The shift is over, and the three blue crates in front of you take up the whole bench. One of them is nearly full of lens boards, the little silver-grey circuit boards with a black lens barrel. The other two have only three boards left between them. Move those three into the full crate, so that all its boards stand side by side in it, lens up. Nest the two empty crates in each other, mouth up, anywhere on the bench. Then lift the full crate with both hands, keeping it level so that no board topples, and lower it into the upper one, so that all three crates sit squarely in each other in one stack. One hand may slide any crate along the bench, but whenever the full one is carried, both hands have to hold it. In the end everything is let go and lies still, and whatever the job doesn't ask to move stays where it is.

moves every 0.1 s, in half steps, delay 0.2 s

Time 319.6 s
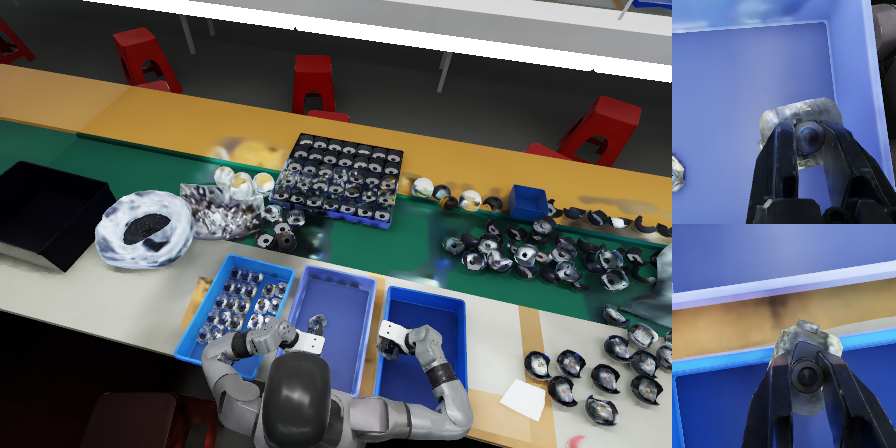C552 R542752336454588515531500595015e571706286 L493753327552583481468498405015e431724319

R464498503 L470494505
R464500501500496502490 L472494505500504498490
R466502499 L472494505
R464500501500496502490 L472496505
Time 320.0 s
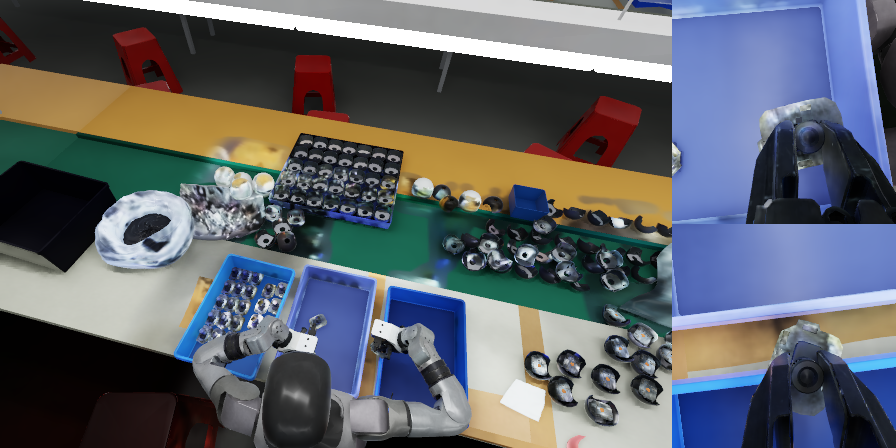C552 R537752337454588515530500595015e571707288 L488753327552583480467498406015e426722316

R464500501 L470496505500502498490
R464500501500496500490 L468494505
R464500499 L469494507502504498490
R466500499500496500490 L471494507
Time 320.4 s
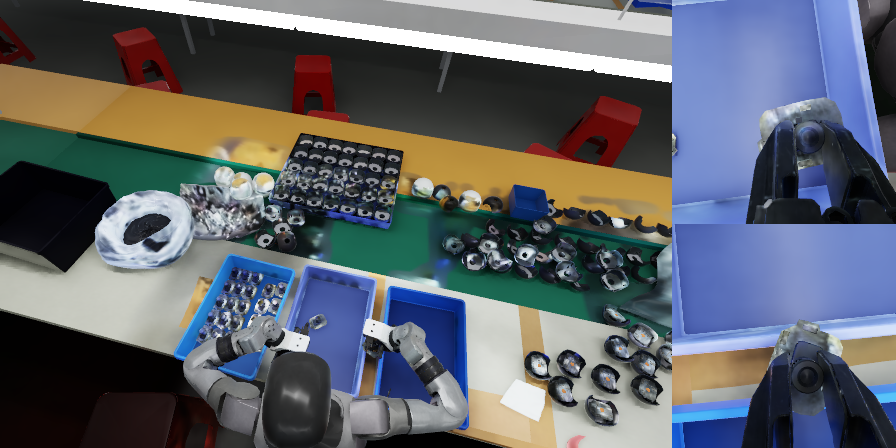C552 R532752337453587514528500596015e570709291 L484753327552583479465498406015e423721313

R466500499 L471494507
R466502499500496502490 L469494507500502498490
R464500501 L469494507
R464500501500496500490 L469494507500502498490
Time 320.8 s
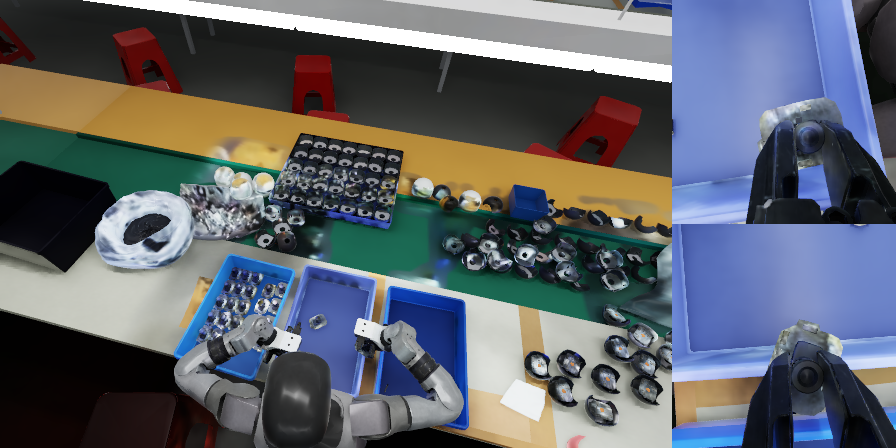C552 R526752337453587513526500597015e569711295 L478753328552583478463498407015e419718309

R466500501 L469494507
R468502499498496500490 L469494507502502498490
R468502499 L469494507500502498490
R464500501500496500490 L469494507500504498490e487472487
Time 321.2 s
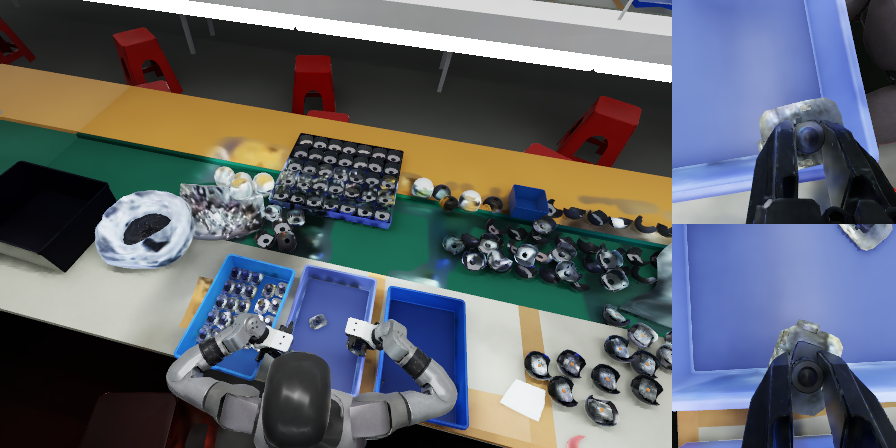C552 R520752337453587512524500597015e567713299 L473753328552582477462498408015e416716305

R464500499 L467494509e487470487
R466500499500496500490 L468496505
R468500499 L472496505500502498490
R466500501502496500490 L468496505
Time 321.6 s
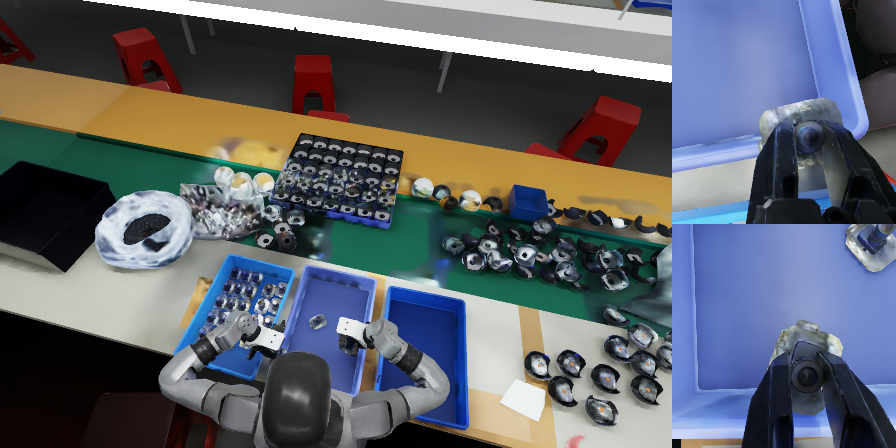C552 R514752338453587510522500598015e564716304 L467753329551583475459498409015e414713303

R464500501502494500490 L465494507
R464500501 L465494507502500498490
R468500503 L467494509
R468500503500496500490 L469494509502502498490
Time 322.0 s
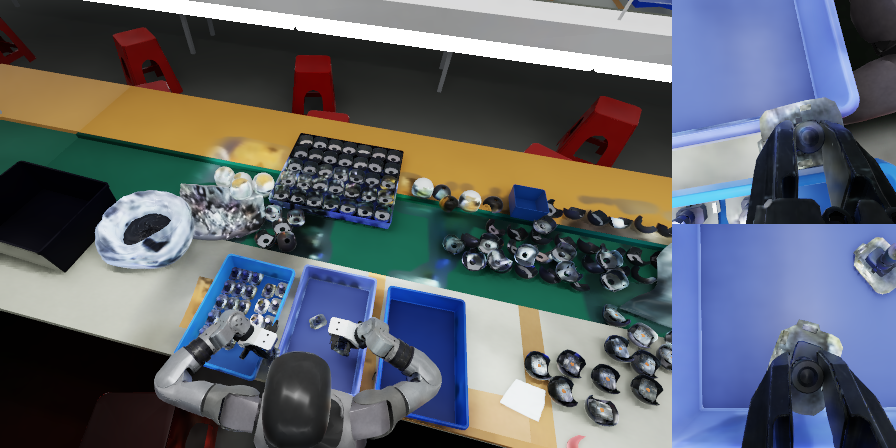C552 R508752338452587509520501598015e560718309 L462753329551582474458497409015e413711301

R466498503 L467492509e496476496
R464498505502496500490 L465492507e496474496
R464500503 L464496505500500500490
R470500505502496500490 L470498505
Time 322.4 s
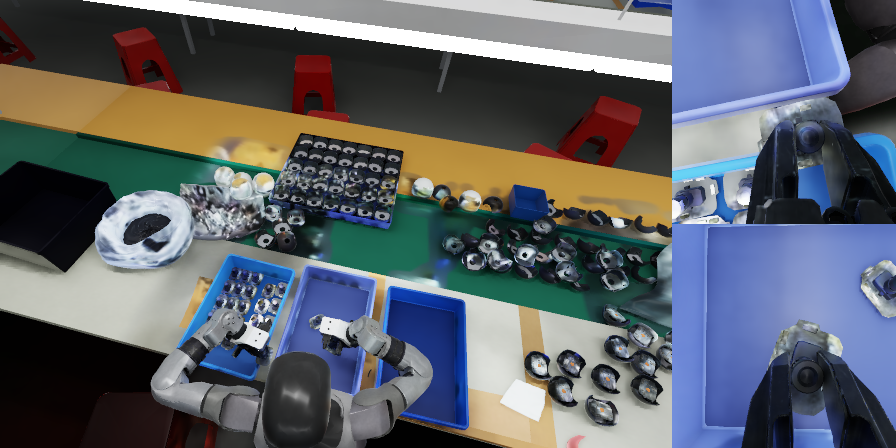C552 R502752338452587507517501599015e556719313 L456753329550582474456498410015e412709299

R470500505 L468498505500502498490
R468500505502496500490 L464498505
R462500504 L465498507
R471500507 L471496507e500486502
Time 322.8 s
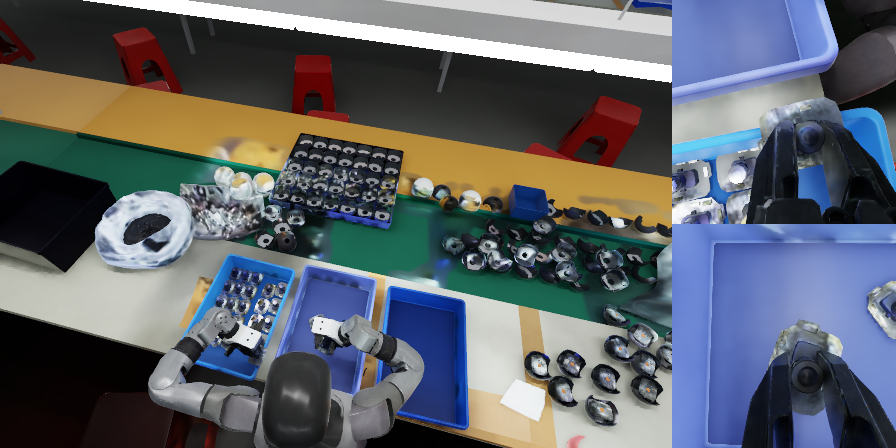C552 R497752337452587506515502599015e552721316 L451753330550582472454498411015e412707299

R473502509504498500490e478496518 L471498509502500500490e500486504
R473504509e479494516 L468504505
R468506501500494500490 L472508505
R466510499500494502490 L474510504
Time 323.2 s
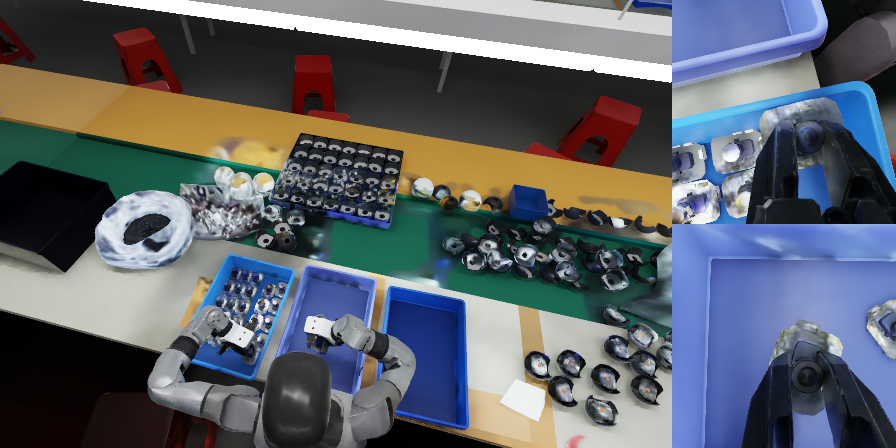C552 R493753339452588507515500599015e547722319 L446754330549582472453498412015e412706299

R468514503 L472514505500498498490
R474510502 L476512504
R478512504 L478514504e503498510
R482516506 L480516504e503496510
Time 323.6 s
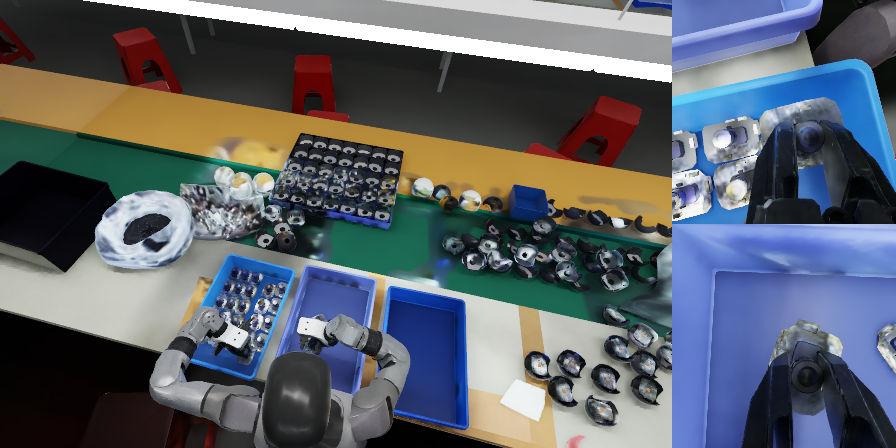C552 R488755338452588504512502599015e544722321 L443756331550582471452499412015e412708300

R480516506 L482516504
R484518505 L484518503
R486516505504496502490 L488516505502498500490
R488516505e498498502 L488516505
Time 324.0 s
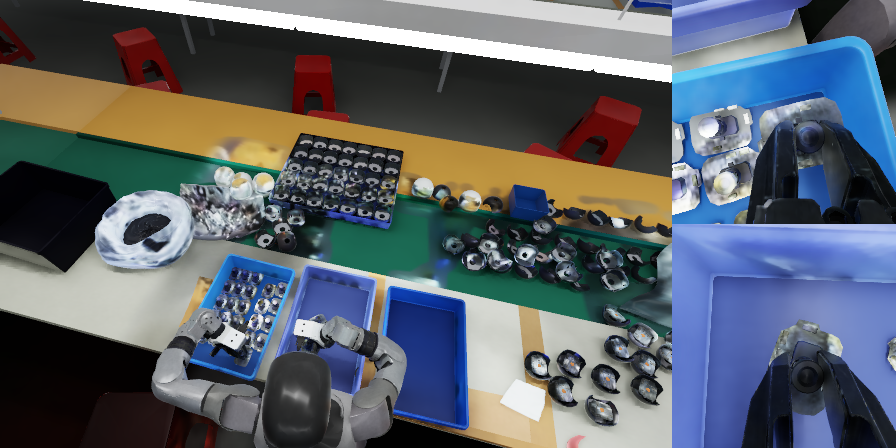C552 R486759338452588504512503599015e542724321 L440760330549582470451498413015e413708301

R486514505 L488514503
R488512501 L488512503
R486506499 L490508503e503492508
R488506499 L492508505e503490510
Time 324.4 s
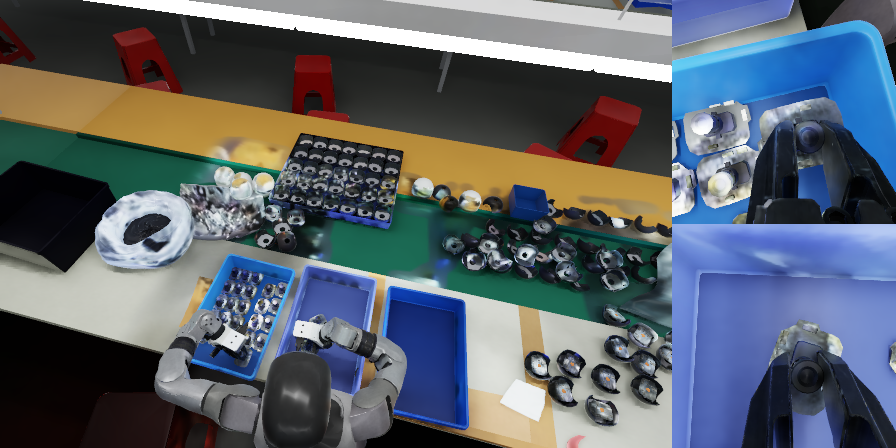C552 R485762339453588505512501599015e542724320 L440763330549582470451498413015e413710302

R490506501 L492508503
R492508501 L492510501
R492506501 L496508504
R492506503 L494506505
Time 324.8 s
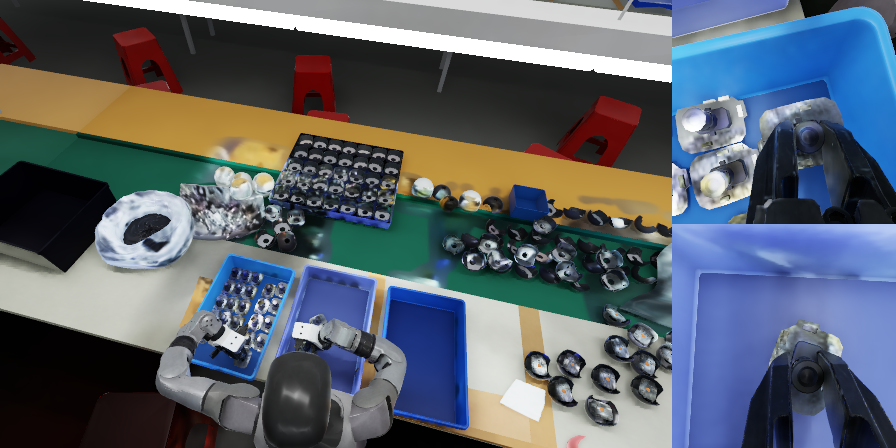C552 R484764338452588504512502599015e542725320 L439765330549582470450498413015e414710303

R492504505 L494506505
R492504505e498494504 L492506503
R492502505e499494506 L492506503
R492502501 L492506503
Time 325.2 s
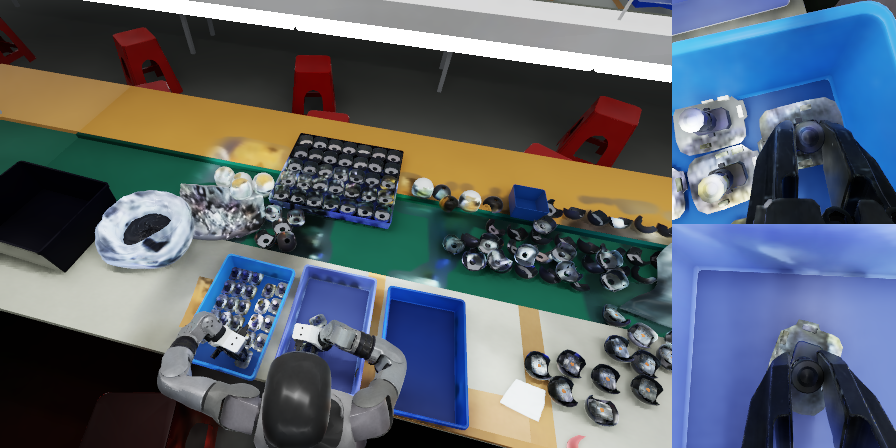C552 R484766338453588504512502599015e542725319 L440766331549582470451498413015e414711304

R490502499 L492506505e503494508
R490502501 L492506503e503492508
R492504501 L492506503
R492504501 L490506501498494500490
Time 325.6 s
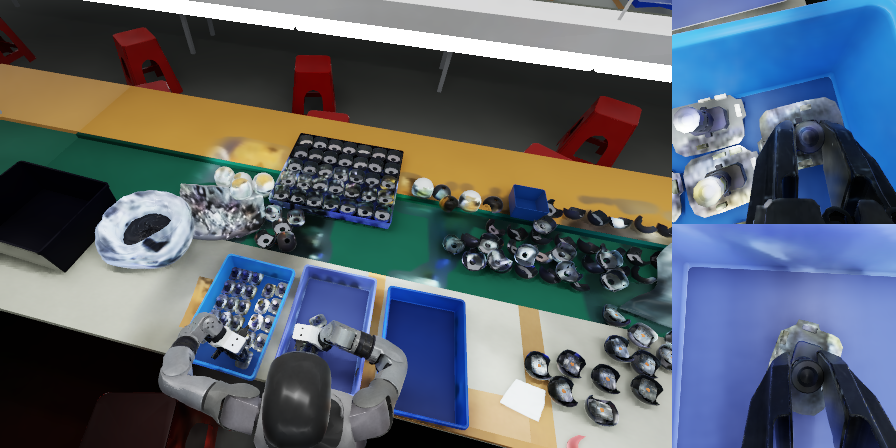C552 R484767339453588505512501599015e542725320 L440767331549582470450498413015e414712304

R490504501 L493504507
R490502501 L495502507
R490500501 L495500507
R492498503 L494498505
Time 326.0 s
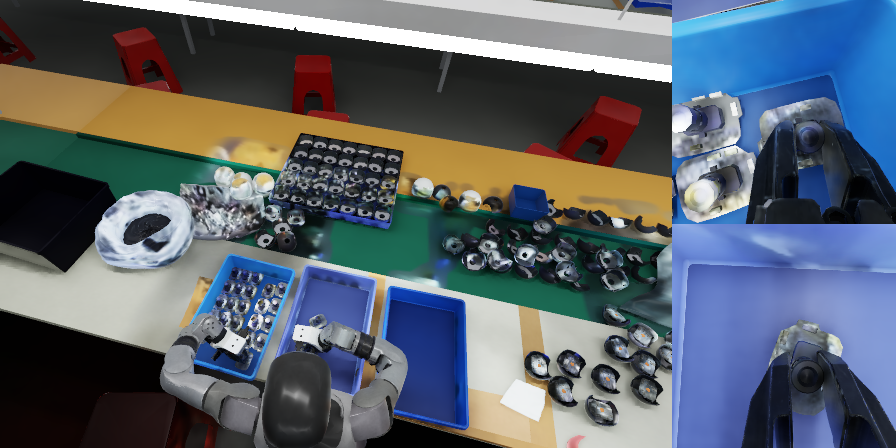C552 R484769338453588504512502599015e542725319 L439769330549582470451498413015e415712305

R492496503 L494498505
R492494503 L492498505
R492494503 L492498505
R494496503 L494496505
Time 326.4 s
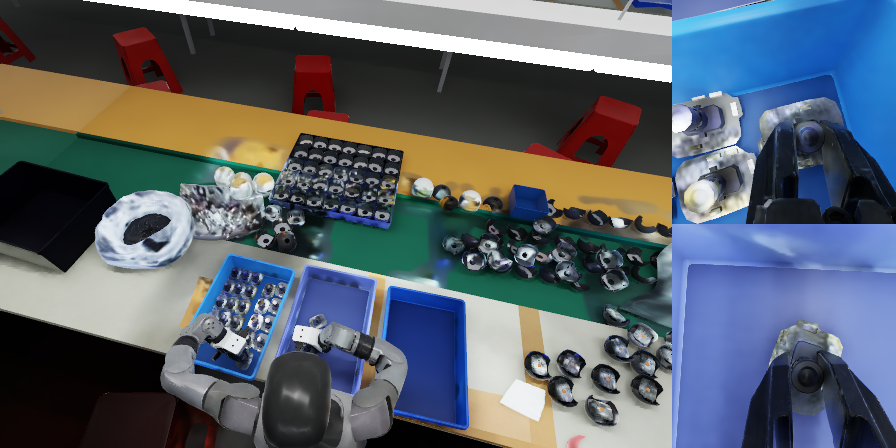C552 R484769338452588504512502599015e542726319 L439769330549582470451498413015e415712305

R494496503 L498496502
R496496502
hold
hold
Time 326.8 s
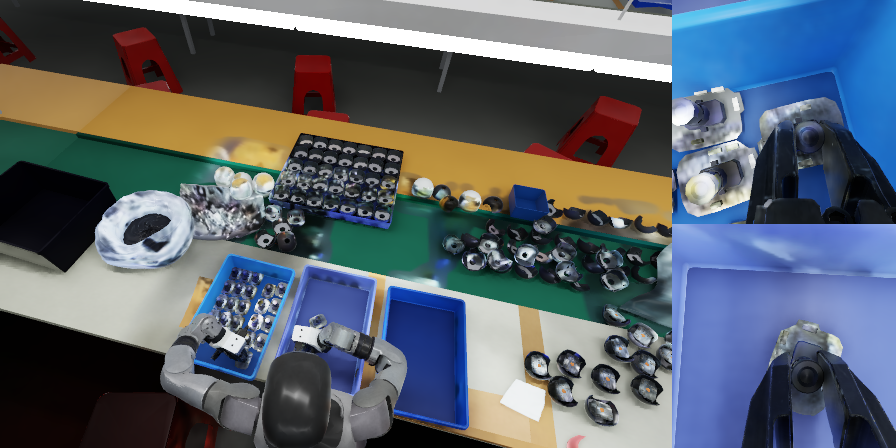C552 R484769338452588504511501599015e542726319 L439769331550582471452498412015e415712305

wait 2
R500502500 L500502500
R500504500 L502506498
R500506500 L502506498
R500508498 L502508496
R502510498 L501510494
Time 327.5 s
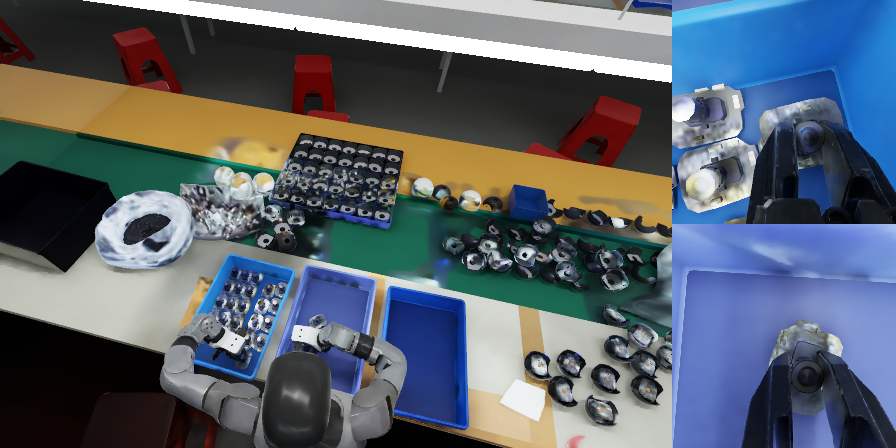C552 R483769339451587505511501599015e542726319 L438769331550582471453498412015e415712305

R502512498 L503512494
R502512498 L503512494
R502512498 L501512494
R502512498 L499512494
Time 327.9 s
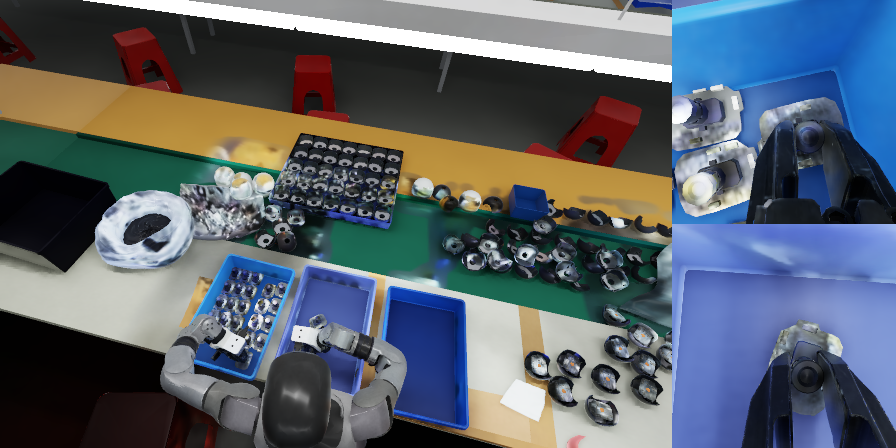C552 R483770339451587505510500599015e542726319 L439770331550582472453498412015e415712305

R502512498 L500512496
R502512496 L502512496
R502512496 L502512496
R502508496 L500508496
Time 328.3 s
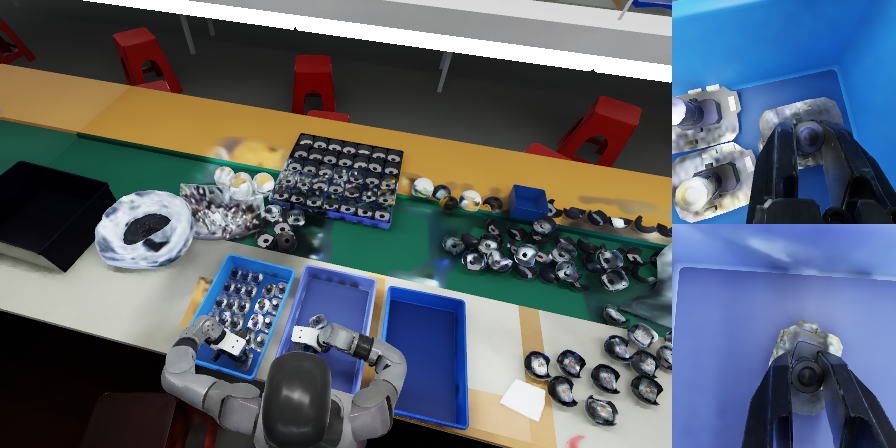C552 R483771339451587505511500599015e542726319 L439771331550582472453498412015e415713305

R502506498 L500506496
R502506496 L500504496
R502506498 L500504496
R502506496 L502504496
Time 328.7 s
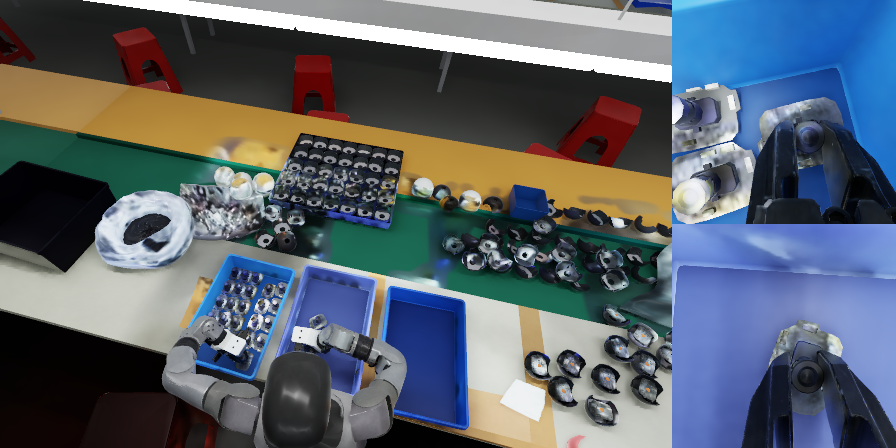C552 R483771339451587505510500599015e542726319 L439772331550582472453498412015e415713306

R504506496 L500504496
R504504496 L500502496
R500500500500500500490 L500500500
hold
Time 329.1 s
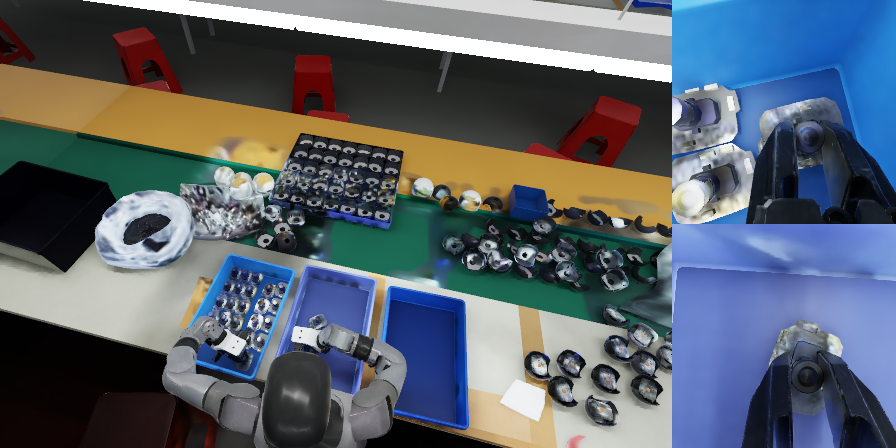C552 R483771339451587505511500599015e542727319 L439772331550582471452498412015e415714306

hold
hold
R500500500500500500524 L500500502500500500516
R500500500500500500524 L500500500500498500516
R500500500500500500519 L500500502502498500513
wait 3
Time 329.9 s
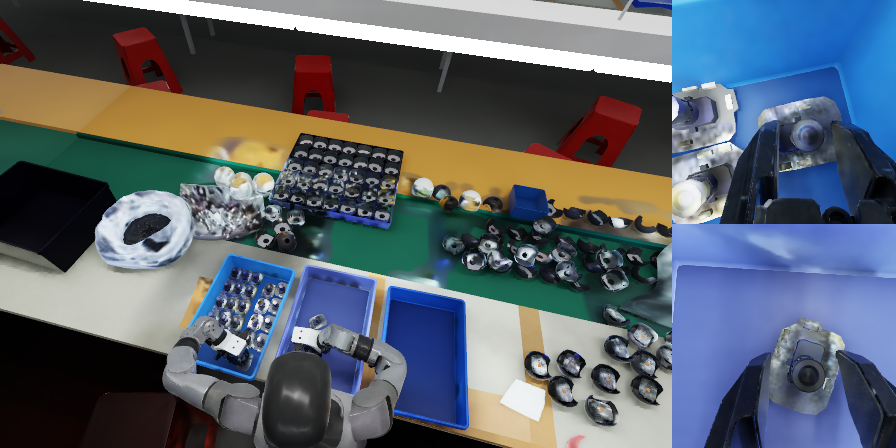C552 R483772339451587505511500599037e542727318 L439772331550582471453498412029e415714306

hold
R500480500 L500480500
R500462500 L500462500
R504448500 L507450505
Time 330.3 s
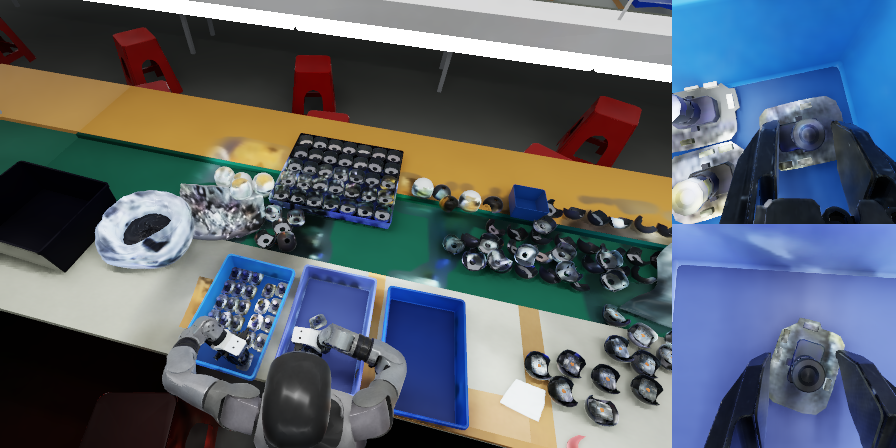C552 R483772339451587505511500599037e542726319 L439772330549582472453498412029e415713305

R510446497 L517448508500498496500
R520452498498504502500 L525452514497496494500
R526456496 L532454517497492492500
R530464495498506504500 L534464521497490490500
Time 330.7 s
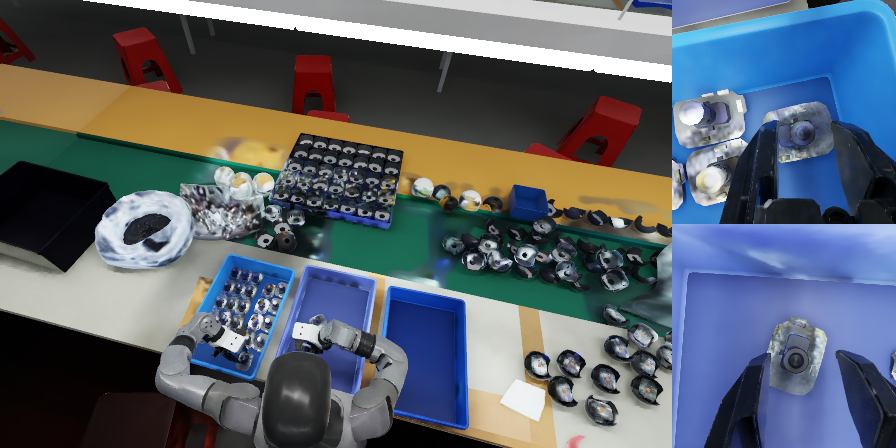C552 R485764340452587507511498599037e543724320 L439765331549582472453498412029e414708304

R530474495498506504500 L530472521497488490500
R526478496498506504500 L530478521499488492500
R518484496 L526484516499492494500
R518488496498506502500 L526486516499492492500
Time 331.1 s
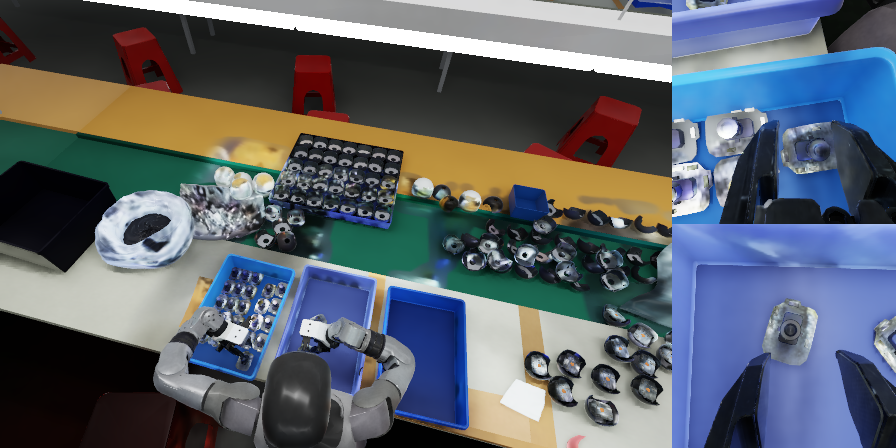C552 R490759340451587509515498599037e547722319 L444759334554580473458497409029e413706304

R524490496498508502500 L528486521499488492500
R532490497498510504500e532486481 L534486525499486490500
R528490497500508504500e531482485 L530486521501488492500
R524490496501508506500 L532488521501488490500
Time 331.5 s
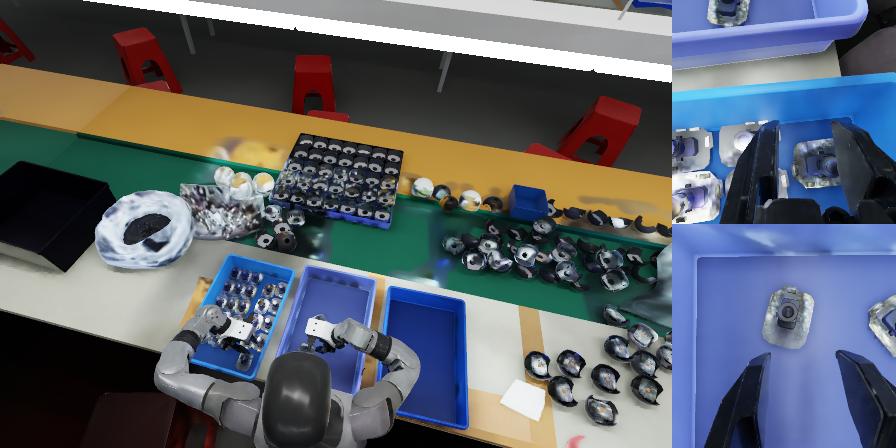C552 R494757339451587511519499598037e551721317 L447758336558578475464497407029e414706305

R522492494499510506500 L532488523501488490500
R528492497501512506500 L535488527501486490500
R530492499501514506500 L536490525499486490500
R520492500500508504500 L528490519501490492500
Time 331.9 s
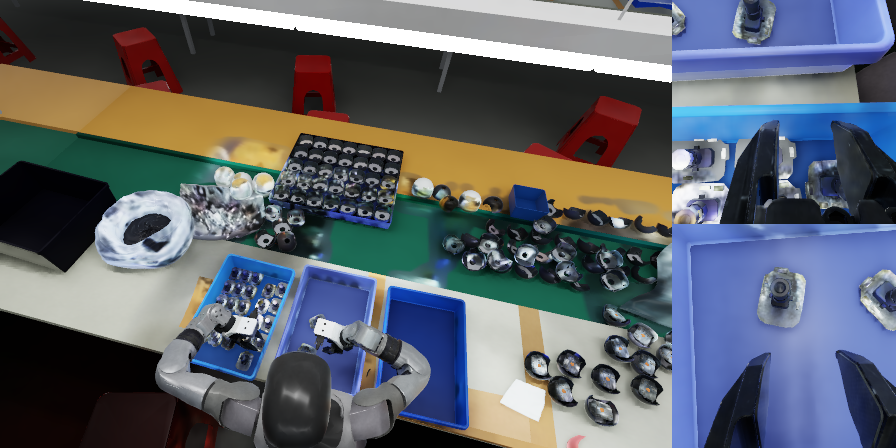C552 R499756339450586514525499597037e556719313 L452757338563575478471497404029e414706305

R518492500502510504500 L528490519501490494500
R524494500500512504500 L530490521501488494500
R532496499500516504500e527488467 L536492525501486494500
R532494501503516506500 L536492525501486494500
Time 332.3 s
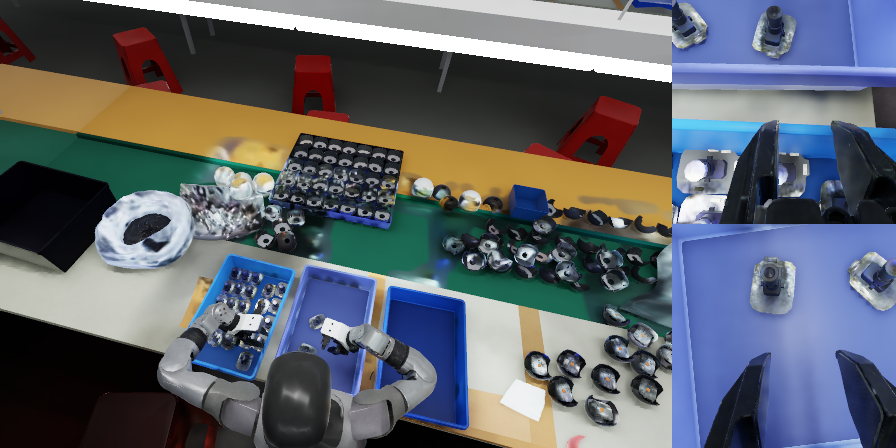C552 R504756339450585518532499595037e559719309 L456757341566573482477497403029e415707306

R528494497503514506500 L536492525501488494500
R526494498503514508500 L534492523502488496500
R528492501503514506500 L536492525502486498500
R532494501503516506500 L536492525502486500500
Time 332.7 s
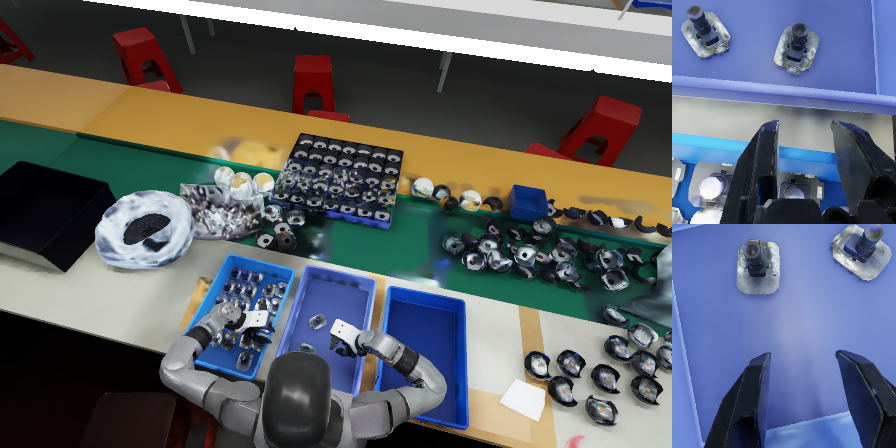C552 R510756338450584523541499591037e564718303 L461757344568572488485497401029e415707308

R532494503503516506500 L536492523502486502500
R530494501503516506500 L534494521502486502500
R530492503505516506500 L534494521502486504500
R532492503504516504500 L536494521501488506500
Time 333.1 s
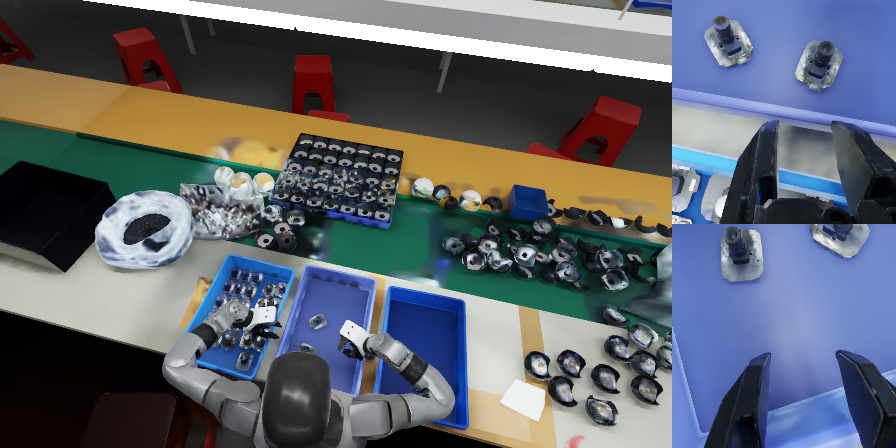C552 R515756338451582528550500587037e567716296 L466756348568573494494497400029e416708310

R532492503504516504500 L536494521501488508500
R532492503505516506500 L534496521501486508500
R530494503503516506500 L532496519501486508500
R533492505504516504500 L534496519499486510500
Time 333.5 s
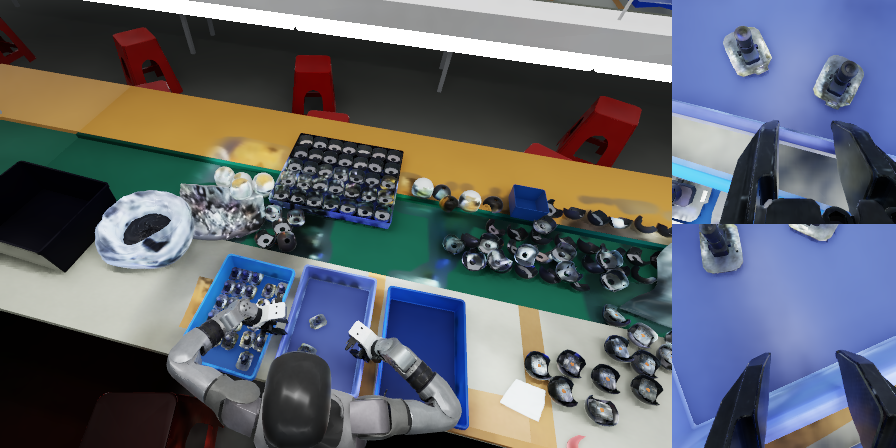C552 R521756338452581534558499582037e569715290 L471756351565576500503498400029e418708313

R535494505504516504500 L534494519499488510500
R536494501504516504500 L534496519499488512500
R537492505504516504500 L530496519499486512500
R531492507504514502500 L526496516499488510500
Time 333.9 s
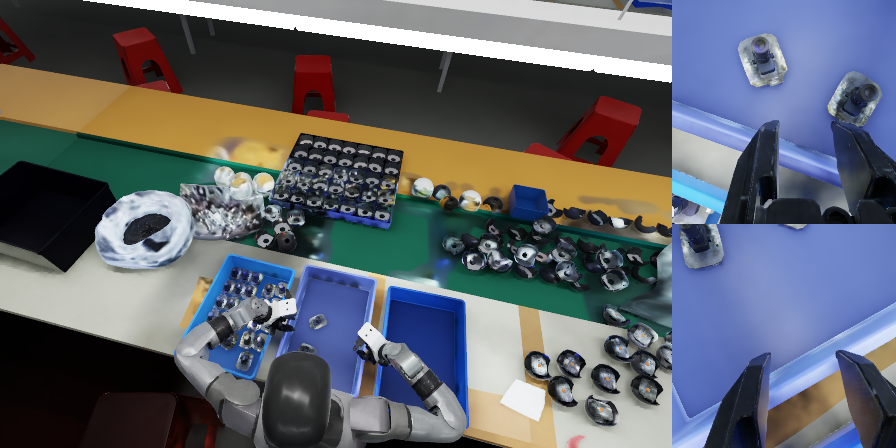C552 R526756338454579540565500576037e570713284 L476757355560580505511498401029e421708317

R531494505504514502500 L526496518499490510500
R532496503504516502500 L530496519499490512500
R538496502504516504500 L532496523499486512500
R539494504504516504500 L528498523499484512500
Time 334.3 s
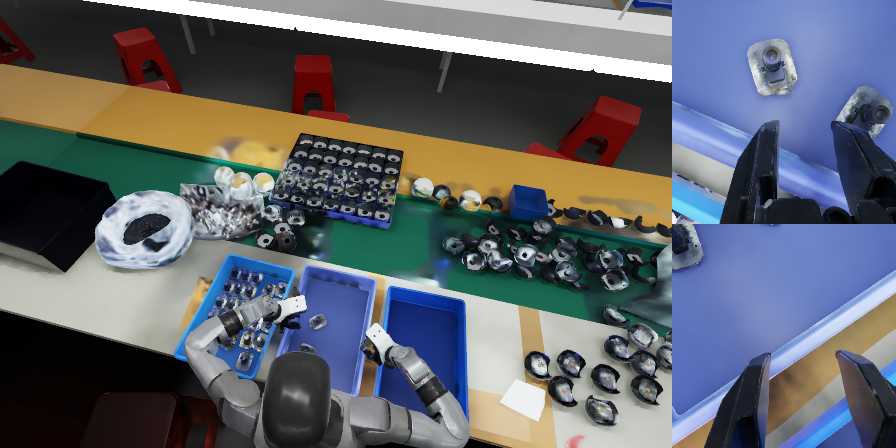C552 R531755338456578545571499571037e570712280 L479757356554584507517497402029e425708321

R530494503504514502500 L522496520499488510500
R531496505504514500500 L522494522501492508500
R530496503504514502500 L524494522503492506500
R532498501502514502500 L526496522503494506500
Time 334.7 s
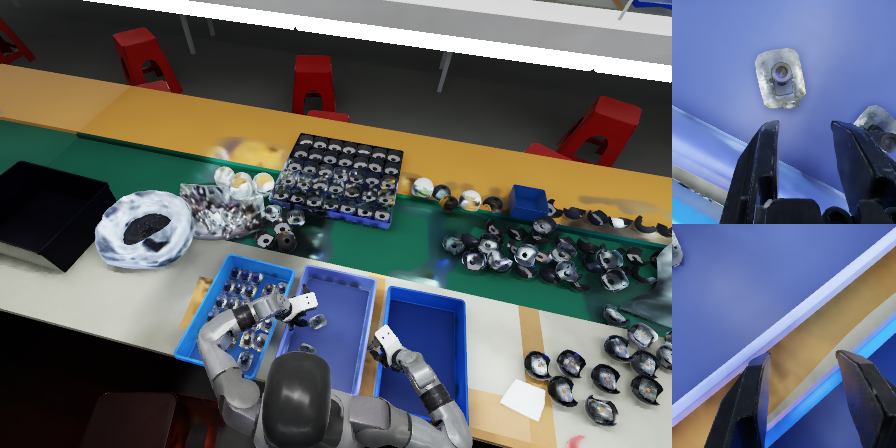C552 R537755338459576550577500563037e570711275 L484758359546588509525497403029e433709326

R532498501502512500500 L524496520501494506500
R528498501502510500500 L522494520502494504500
R524498500502510500500e495508486 L518496516502496504500
R522498500502510500500e495508486 L517496514
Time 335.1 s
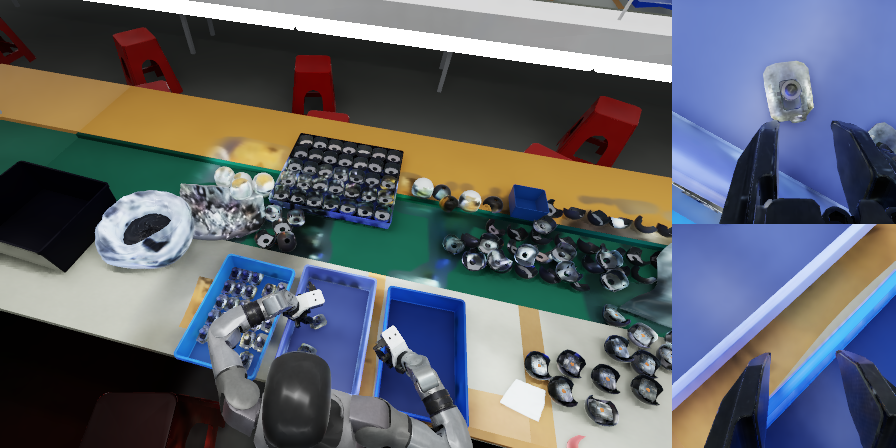C552 R541755338462575554582500557037e569711273 L488759362542590510529497404029e438709329

R522500498500508500500 L519496514502498502500
R520500496500506498500 L517498512
R520500498500508500500 L515498513
R518500498502508500500 L513496513
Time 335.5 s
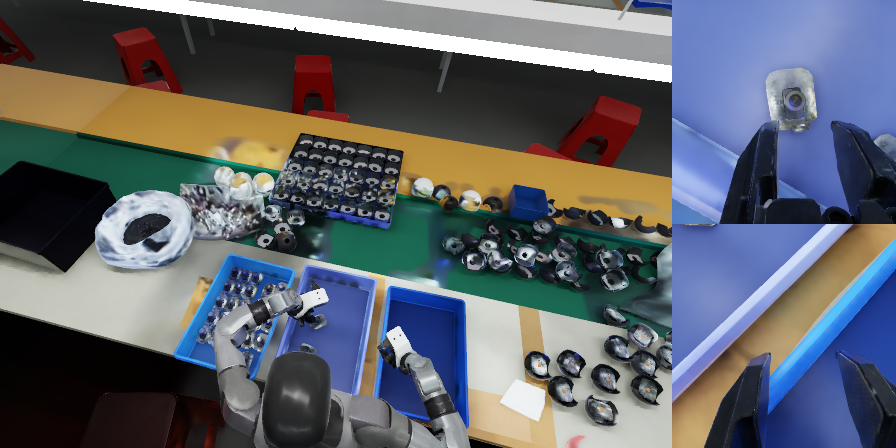C552 R544755338464574557585500553037e569713271 L490761363540591510531496405029e441710330

R518500498500506500500 L515494515
R516500499500506500500 L515494513504500500500
R514500499 L513494511
R514500497500504500500 L513496509
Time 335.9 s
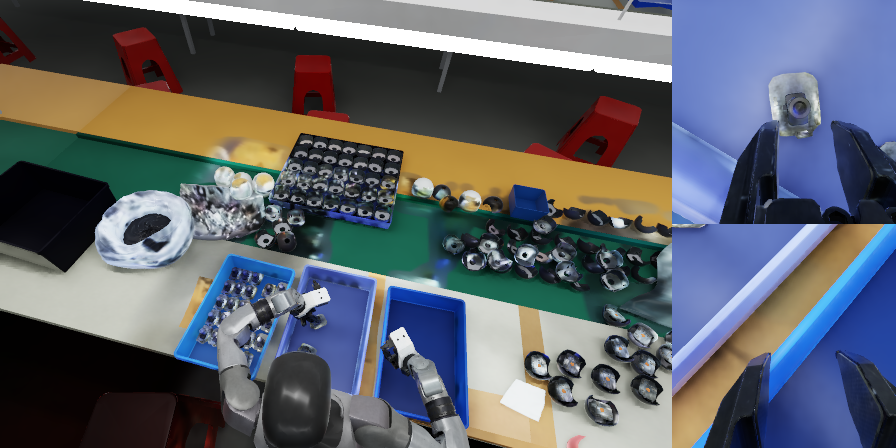C552 R546755338466573559587500550037e568713269 L491762364539591510533496406029e443710331

R514502497500504498500 L511496507
R514500497500506498500 L511498507506504499500
R514500497 L509500507
R514502497500506500500 L509500505
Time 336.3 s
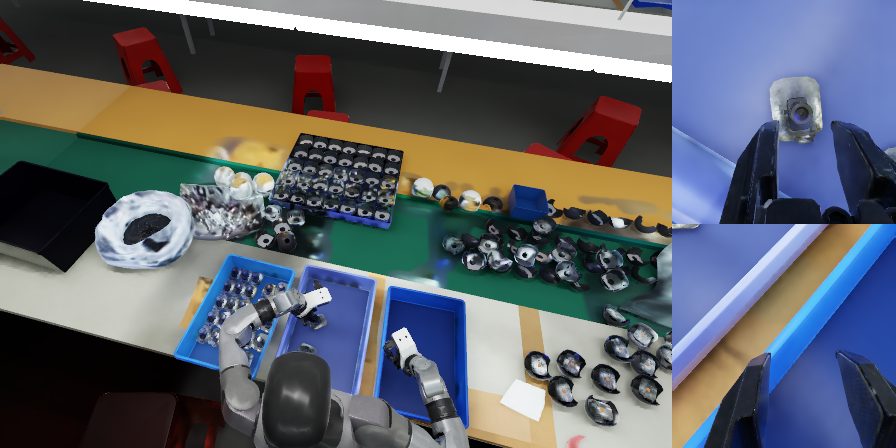C552 R548755338467573560588500548037e568713269 L491763365539591510533496406029e444711331

R514502497 L511500505
R514500499500506500500 L511500505
R514500497 L511500505
R514500497500506500500 L509500505
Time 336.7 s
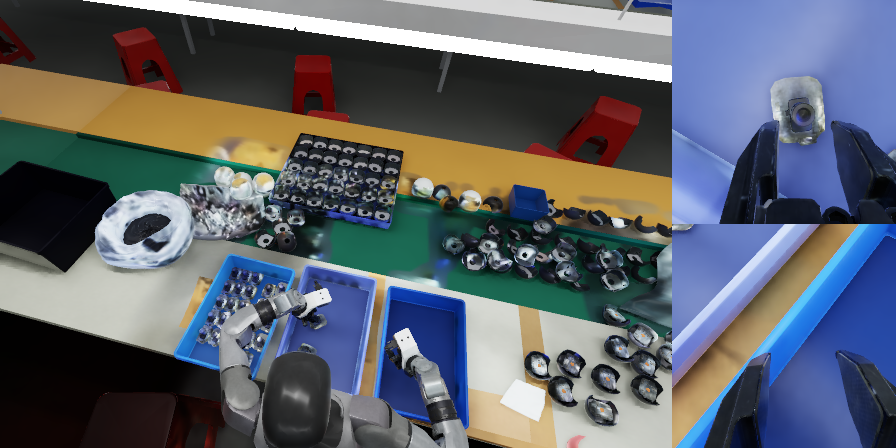C552 R549755338468572561589500546037e568713268 L492764365539592511532497405029e444711331

R512502495 L511498505
R510500497 L509496505
R508500497 L511494505
R506502497 L509494505
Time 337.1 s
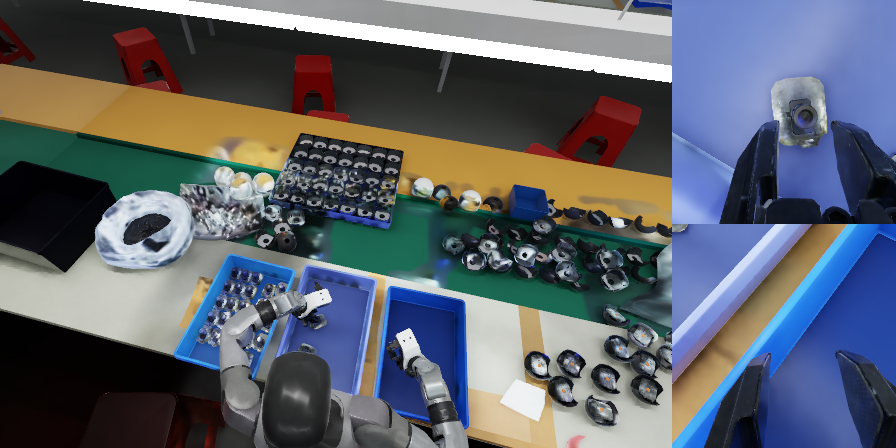C552 R550755338470572562590500544037e568713267 L492765365539592511533497405029e444712331

R506502497 L509494505
R506502495 L508492503
R504502496 L506492503
L504494504
